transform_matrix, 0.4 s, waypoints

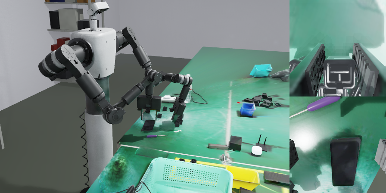R 377 -43 107, 0 1 -100, -98 -18 0, 80. L 487 147 31, -29 -13 -95, -42 91 0, 29. Camera 950 -1675 877, -32 88 -34, 94 35 0
right matrix: 0.178 -0.984 -0.003 0.377 -0.984 -0.178 0.006 -0.043 -0.006 0.002 -1.000 0.107; gripper: 0.080
left matrix: -0.862 -0.415 -0.291 0.487 -0.395 0.910 -0.129 0.147 0.318 0.004 -0.948 0.031; gripper: 0.029

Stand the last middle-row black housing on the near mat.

right matrix: 0.177 -0.984 -0.002 0.378 -0.984 -0.177 0.003 -0.044 -0.003 0.001 -1.000 0.106
left matrix: -0.864 -0.413 -0.288 0.482 -0.394 0.911 -0.125 0.153 0.314 0.006 -0.949 0.070; gripper: 0.023
